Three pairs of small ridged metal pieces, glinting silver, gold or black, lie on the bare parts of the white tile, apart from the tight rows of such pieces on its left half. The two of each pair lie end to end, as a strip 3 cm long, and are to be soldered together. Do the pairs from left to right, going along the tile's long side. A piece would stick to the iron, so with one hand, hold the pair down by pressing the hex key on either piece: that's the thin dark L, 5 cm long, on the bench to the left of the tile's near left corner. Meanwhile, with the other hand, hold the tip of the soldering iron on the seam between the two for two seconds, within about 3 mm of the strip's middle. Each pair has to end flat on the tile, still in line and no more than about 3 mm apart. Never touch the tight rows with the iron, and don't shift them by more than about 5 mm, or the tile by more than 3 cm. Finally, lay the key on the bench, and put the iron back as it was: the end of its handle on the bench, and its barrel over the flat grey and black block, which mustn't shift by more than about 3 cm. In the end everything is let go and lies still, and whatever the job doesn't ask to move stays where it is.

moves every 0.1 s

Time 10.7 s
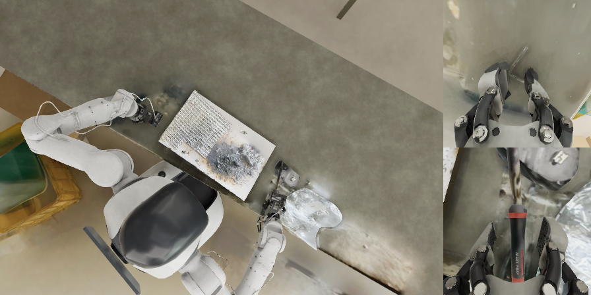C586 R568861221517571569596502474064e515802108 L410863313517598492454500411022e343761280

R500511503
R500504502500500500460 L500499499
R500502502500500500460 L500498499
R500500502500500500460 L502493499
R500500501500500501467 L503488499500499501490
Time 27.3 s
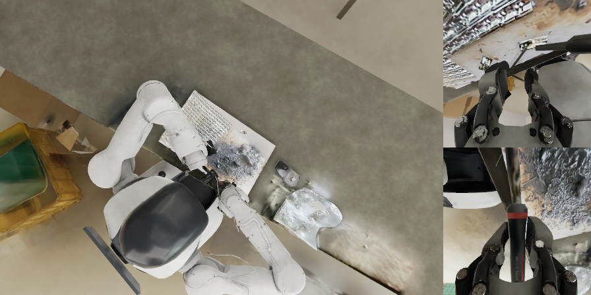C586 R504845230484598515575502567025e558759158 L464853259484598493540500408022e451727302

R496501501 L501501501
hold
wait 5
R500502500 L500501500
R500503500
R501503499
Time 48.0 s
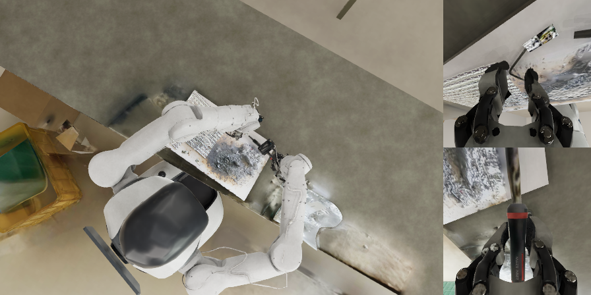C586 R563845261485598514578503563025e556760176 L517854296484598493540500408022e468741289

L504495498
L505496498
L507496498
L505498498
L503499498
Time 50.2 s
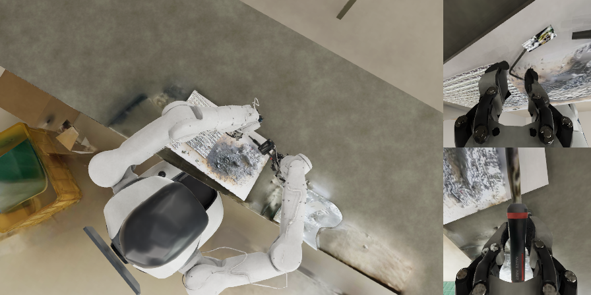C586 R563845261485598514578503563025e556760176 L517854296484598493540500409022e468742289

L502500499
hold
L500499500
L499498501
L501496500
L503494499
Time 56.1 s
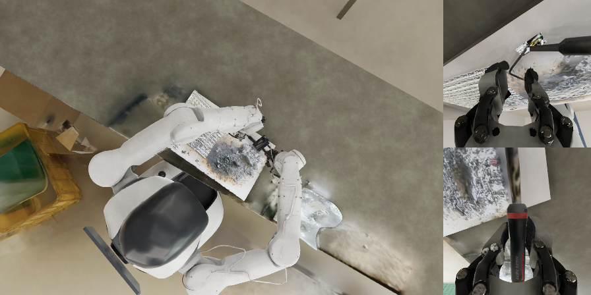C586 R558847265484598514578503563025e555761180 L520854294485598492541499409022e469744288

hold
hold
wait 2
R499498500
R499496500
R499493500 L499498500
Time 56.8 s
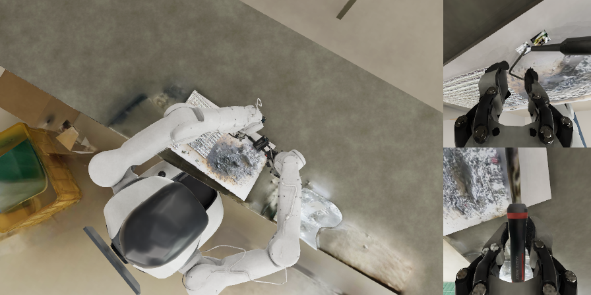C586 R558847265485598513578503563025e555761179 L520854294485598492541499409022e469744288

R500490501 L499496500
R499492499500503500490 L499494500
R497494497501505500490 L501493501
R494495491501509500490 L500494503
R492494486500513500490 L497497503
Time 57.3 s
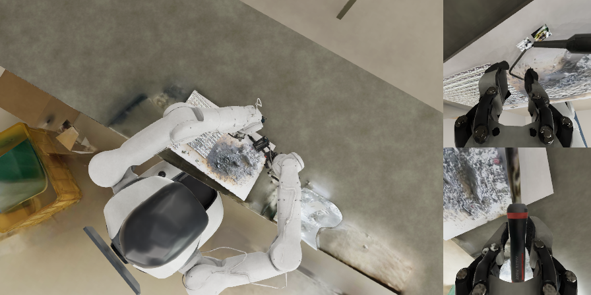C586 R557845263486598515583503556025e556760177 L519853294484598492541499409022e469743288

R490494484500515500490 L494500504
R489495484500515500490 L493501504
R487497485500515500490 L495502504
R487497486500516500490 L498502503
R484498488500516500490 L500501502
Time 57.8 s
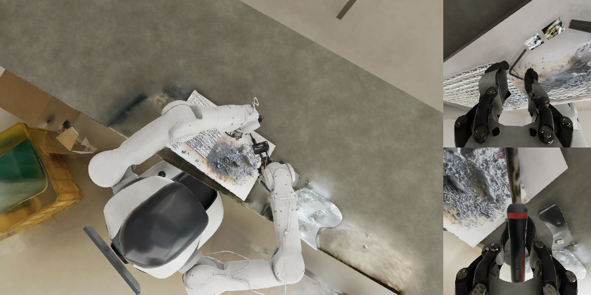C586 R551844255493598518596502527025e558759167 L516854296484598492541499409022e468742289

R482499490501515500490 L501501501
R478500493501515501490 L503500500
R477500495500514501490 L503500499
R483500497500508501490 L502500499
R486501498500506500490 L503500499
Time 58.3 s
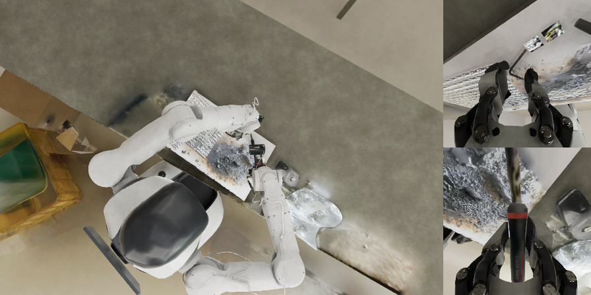C586 R543844252497598519600502504025e558760164 L517855296484598492541499409022e468742289

R488501499500508500490 L504499498
R488500499501506501490 L503499498
R492500500501503501490 L503499498
R495500500 L504499498
R498499500 L504499498
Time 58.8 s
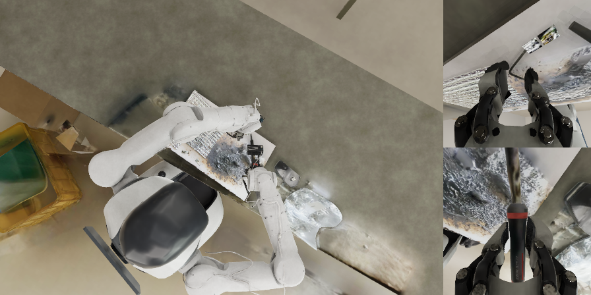C586 R540845251498598520600502496025e558760164 L518855295484598492541499409022e469743288

R498499501 L503499498
R499499501 L501498499
L500497500
L502494499
L503493499
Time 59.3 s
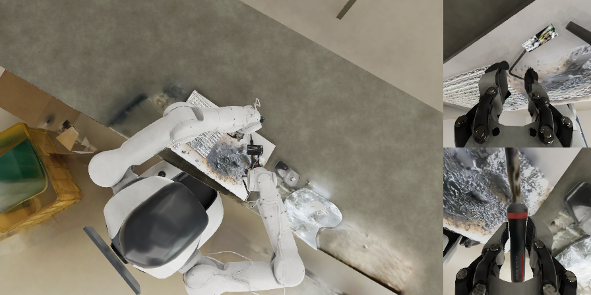C586 R540845251498598520600502497025e558760164 L518855295484598492541499409022e469743288

L504493499
L505494499
L507494498
L507495498
L504497499
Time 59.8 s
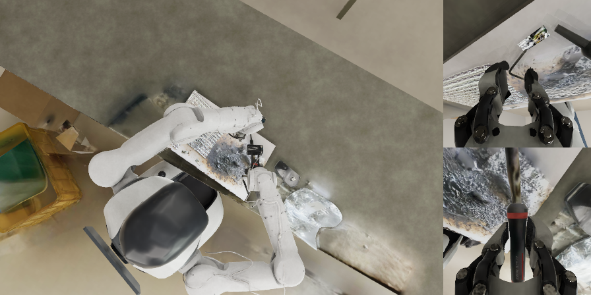C586 R540844251498598520600503497025e558760164 L520853294484598492541499409022e469743287

L502498499
L502498500
L502498500
L502498499
L502498499
L502498500
L502498500
L502498500
L502498500
L502498499
L501498499
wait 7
R496500501 L500502500
R493501502 L500504500
R489501503 L500504500
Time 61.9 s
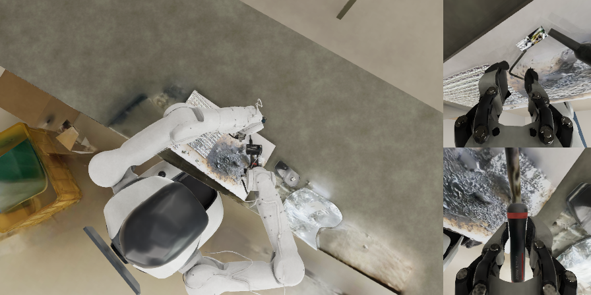C586 R539845252498598520600503496025e558760165 L520853294484598492541499409022e469743287

R489502503 L500503501
R491501503 L500502501
R493501502 L500502500
R495501502 L500502500
R494501502 L500502501
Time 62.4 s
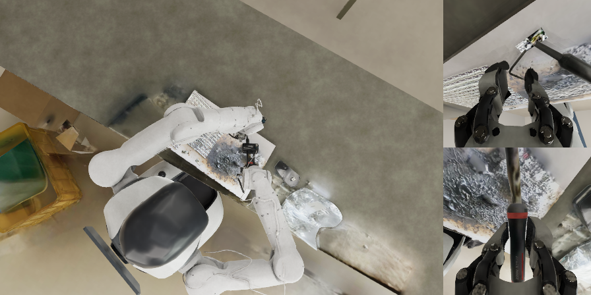C586 R535845253498598520600503496025e557761167 L520854294484598492541499409022e469743287

R494501502 L500502501
R493501502 L500502501
R496500501 L500502500
L499502500
L499502500
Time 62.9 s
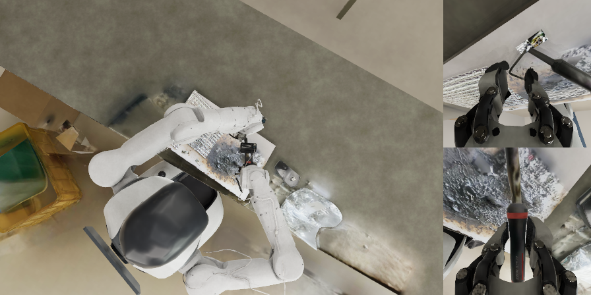C586 R533845254498598520600503496025e557761168 L520854294485598492541499409022e469744287

hold
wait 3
L500502501
hold
hold
hold
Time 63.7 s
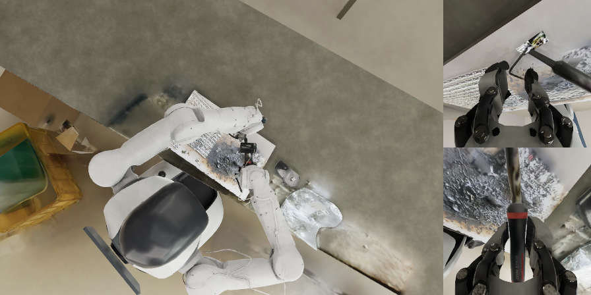C586 R533845254498598520600503496025e557761168 L520854294484598492541499409022e469744287

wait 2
R500502500
R499503499
R499504499
R500504499
R501504499
R501503499
R501503499
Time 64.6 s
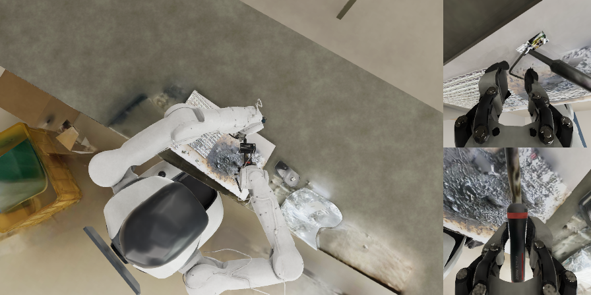C586 R532847253498598520600503497025e557762168 L520854294484598492541499409022e470744287

R502502499
R501502499
R501502499
R501502499
R502502499
R502501499
R501501499
R501501499
R501501499
R501501499
R501501499
hold
R501499500
R501497501
R501497501
R502497501
R502498501
R502499500
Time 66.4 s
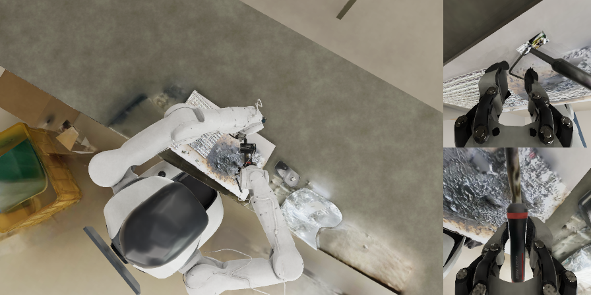C586 R533847253498598520600503497025e557762168 L520855294484598492541499409022e470744287

R501500500
R501501500
hold
R500501500
hold
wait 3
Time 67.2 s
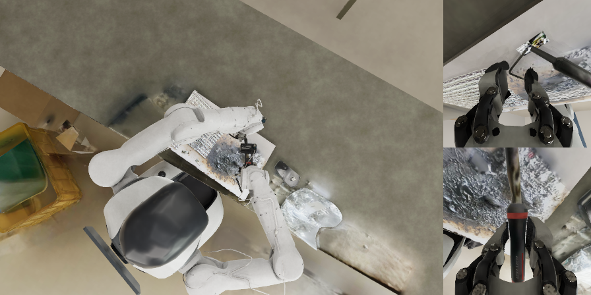C586 R533847253498598520600503496025e557762168 L520855294484598492541499409022e470744287

hold
hold
hold
hold
hold
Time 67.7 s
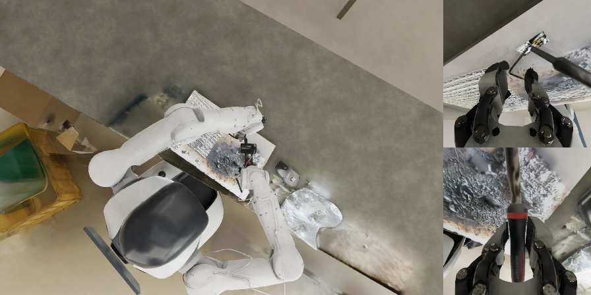C586 R533847253498598520600503496025e557762168 L520855294484598492541499409022e470744287

hold
hold
hold
hold
hold
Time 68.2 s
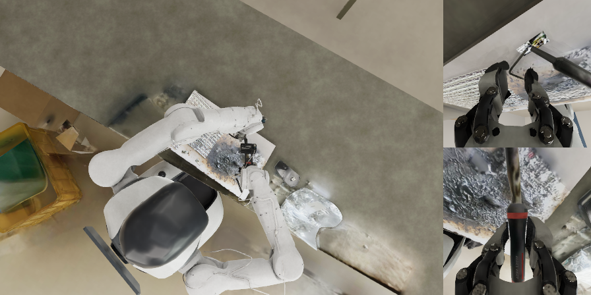C586 R533847253498598520600503496025e557762168 L520855294484598492541499409022e470744287

hold
hold
hold
hold
hold
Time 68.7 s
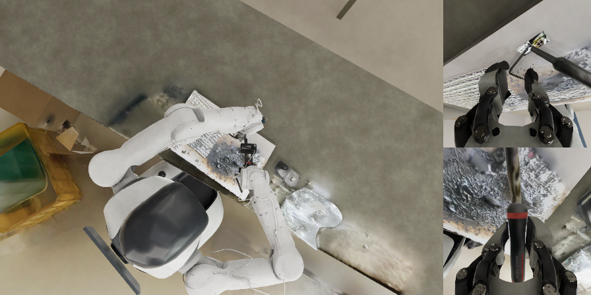C586 R533847253498598520600503496025e557762168 L520855294484598492541499409022e470744287

hold
hold
hold
hold
hold
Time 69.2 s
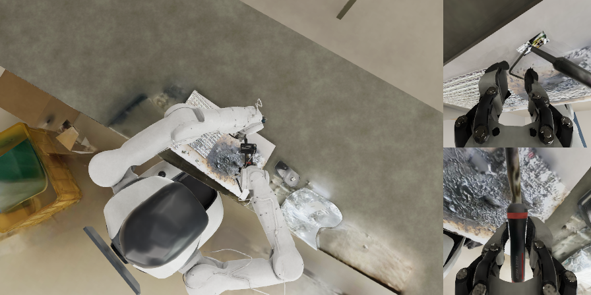C586 R533847253498598520600503496025e557762168 L520855294484598492541499409022e470744287

R500498501
R500496502
R500493502 L500498500
R500490502 L500497500
R506489497503502499490 L500495500
R511490491505503499490 L500493500
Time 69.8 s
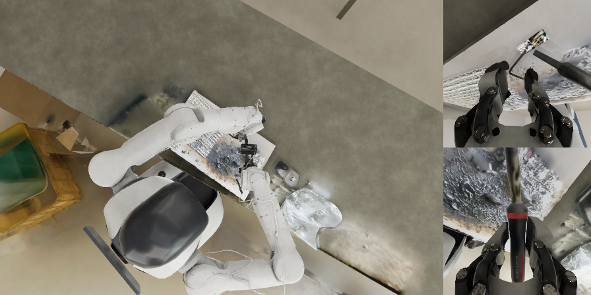C586 R534845252498598522600503495025e557761164 L520854294484598492541499409022e469743288

R521494482508505498490 L496492503
R526495478511506497490 L491492506500500499490
R523497477510506498490 L491493507
R521504477509505499490 L484493512500503499490
R522510476510505499490 L477493517501506498490
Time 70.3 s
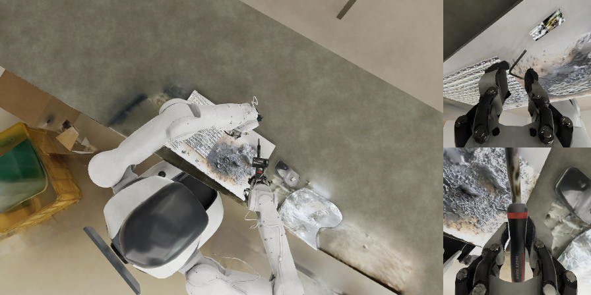C586 R544843244504593537599501488025e557762145 L516852296485599492539498408022e467739290

R524513474510506498490 L472491520501506499490
R514509483506504499490 L483493511500503499490
R514510484505504499490 L482496513500504498490
R519512482509504498490 L475497517500508498490
R524517474509506499490e480509462 L468496521500509498490
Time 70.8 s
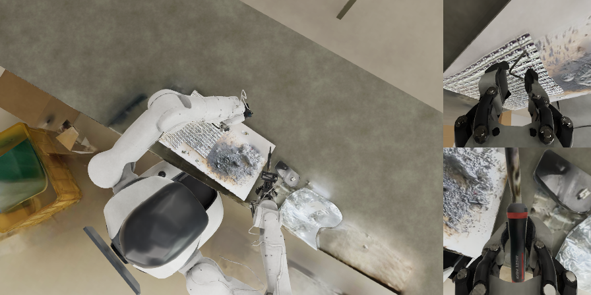C586 R556849234510585552598500480025e550765126 L502850305487599495526498404022e459730296

R514512481505505500490 L480496513500505499490e483490513
R515511484506505499490 L478497512500505499490e482491513
R519512484509504498490 L474497513499507497490
R523517475508506499490 L466497516499508498490
R515512483504504499490 L479497511500504499490
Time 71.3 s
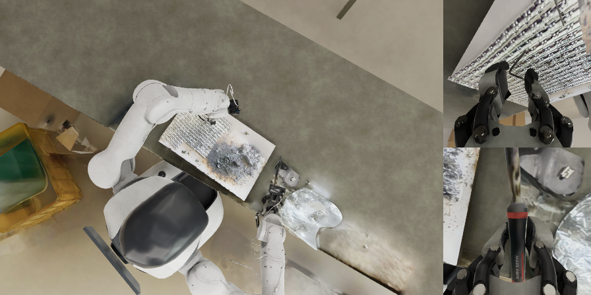C586 R565855225516578561596502472025e543767115 L489849312490599496515497401022e449724302

R510511489503502499490 L478498506500504499490
R508512494504501499490 L472499506500506498490
R510517489503503499490 L463499508500506498490
R506511493 L476499504500503499490e481493508
R502508497 L476499502499503499490e480494509
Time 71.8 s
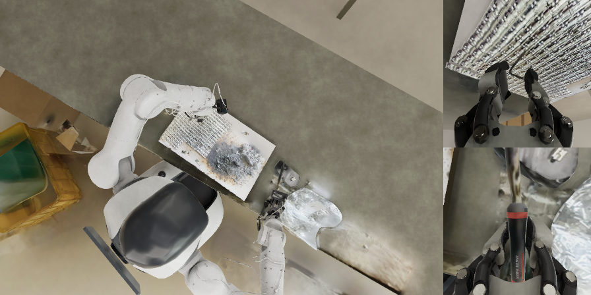C586 R568861221519575564595502469025e542767113 L477849315491600497507497400022e442720305

R502507501 L472499503499505498490
R501509501 L463500503500505498490
R500506501 L476499502500503499490
R500503501 L475499501500503499490
R501501502 L470499504500505498490
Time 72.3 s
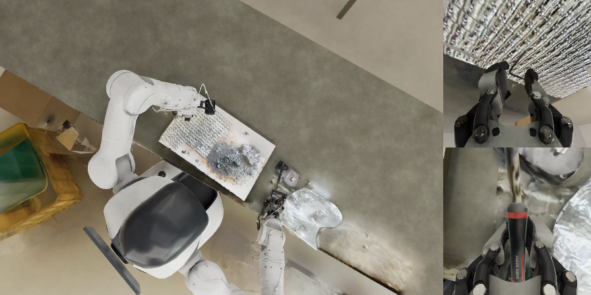C586 R568864221519575564595502469025e543768115 L462849316494600498496497400022e433716307

R501501502 L462500503499505499490e471494508
L476500502499503499490e478497506
L477500500500503498490
L471500502500505498490
L463501502499505499490
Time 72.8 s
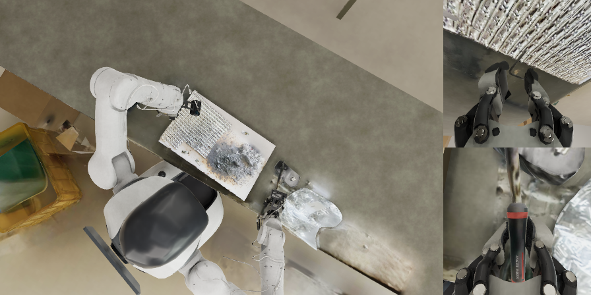C586 R568865221519575564595502469025e543769115 L448850317496600498488497401022e423714309

L476500502500503499490
L476502500500504499490e480499503
L471505499500507498490e476501504
L464507497499507497490
L478503498500504498490
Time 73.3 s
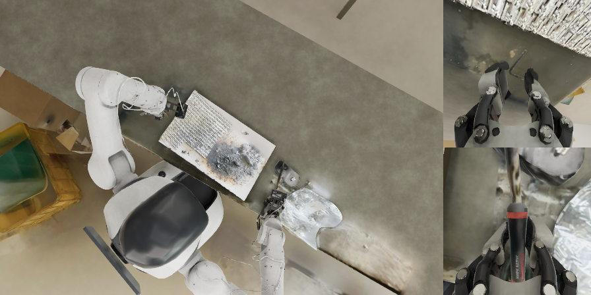C586 R568864222519575564595502469025e543769115 L433852317499600498476497403022e413714311

L478505497500504499490
L474509495500508497490
L465512492499508498490
L476508494499505499490
L480507496500504499490e488506504
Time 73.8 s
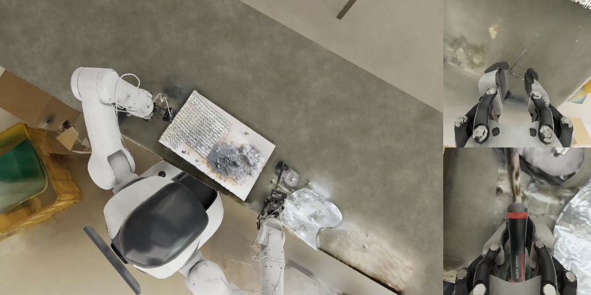C586 R568864222519575564595502469025e543769115 L421856315501600497465498406022e409715312

L482508496500505498490e488507504
L481508495499504498490
L485507497500504499490
L487506497500503499490
L493503498
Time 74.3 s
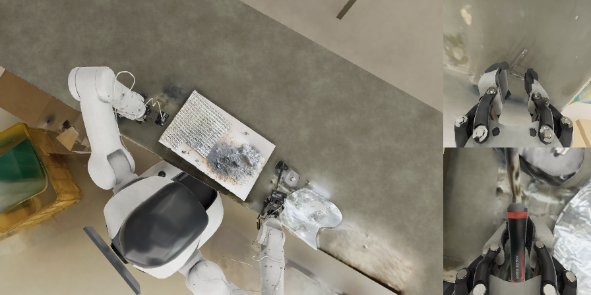C586 R568864222519575564595502469025e543769115 L412860313504600497457499410022e406718313

L494503499
L496505500500501500490
L495506500
L496505500500502499490
L497504500
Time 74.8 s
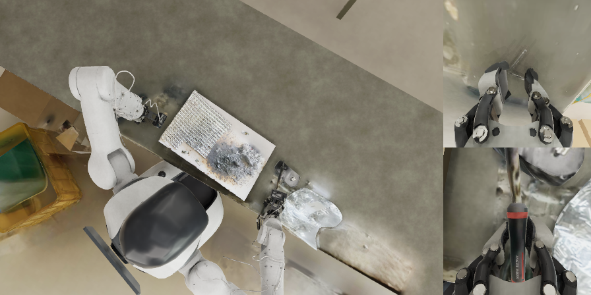C586 R568864222519575564595502469025e543769115 L410862313504600497454499411022e405720314

L498504500
L500505501
L501503501
L501501501
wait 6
R500500500500500500530 L501501501501500500527
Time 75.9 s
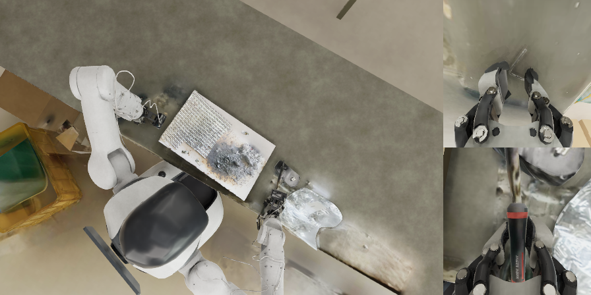C586 R568864222519574564595502469027e543769115 L409863313504600497454499411023e405721315

R500500500500500500530 L501501501501500500527
R500500499500500500525 L501501500500500500522
R500501499500500501507 L501500500500500499506
hold
R500501498
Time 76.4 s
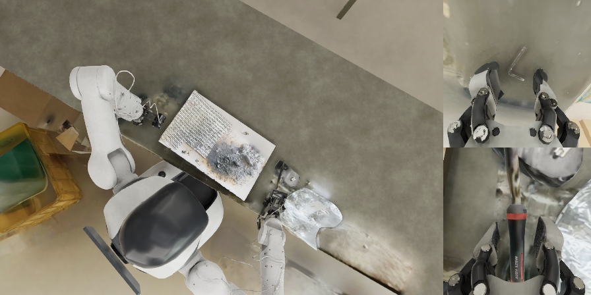C586 R568864222519574564595502470053e543769115 L409863313504600497454499411047e405722315

L502500501
L502500501
hold
R499497498 L501496501
R499493498 L501493501
R500483497 L500485505501500502500
R499475495 L500479509501500503500
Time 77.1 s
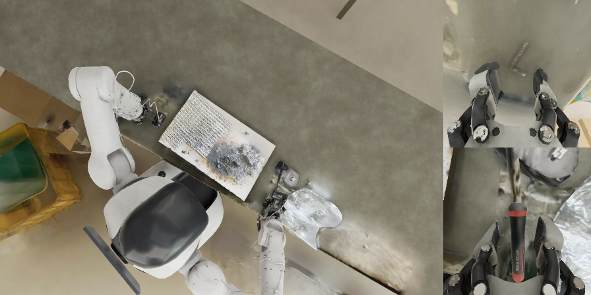C586 R568860221518575564595503470053e541767113 L409859314503600498454499411047e406718313

R499467494 L501476516502500504500
R499464493 L500475519503500505500
R501474496 L501483514503500504500
R501486499 L501492507
R499493499 L500497501e496497498
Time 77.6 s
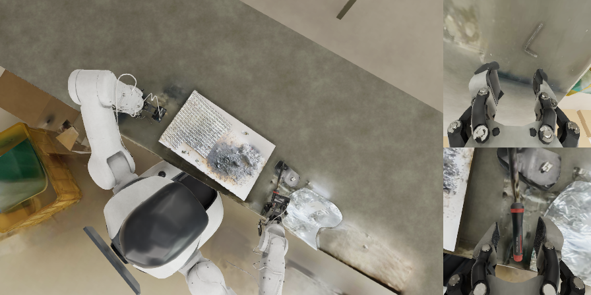C586 R567848218518574564595503470053e536764107 L409852320497600501455499411047e409711309

R500494498 L500497502e496497498
R500495499 L500497502
R500497499 L500498501
hold
hold
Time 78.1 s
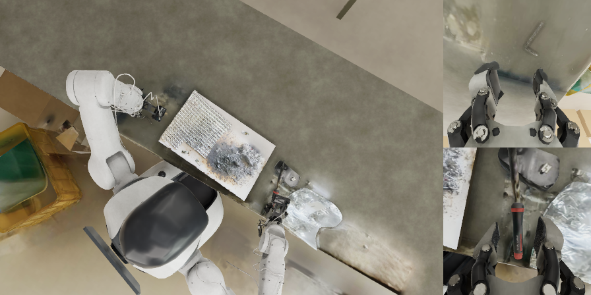C586 R567847218518574564595503470053e536764106 L409851320497600501455499411047e408710308

hold
hold
hold
hold
hold
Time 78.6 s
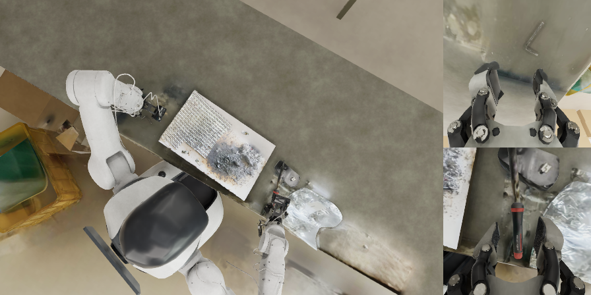C586 R567847218519574564595503469053e535763106 L409851320497600501455499411047e408710308

hold
hold
hold
hold
hold
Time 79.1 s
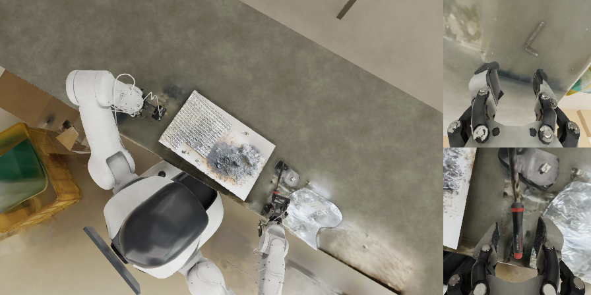C586 R567847218518574564595503469053e535763106 L409851320497600501455499411047e408710308

done
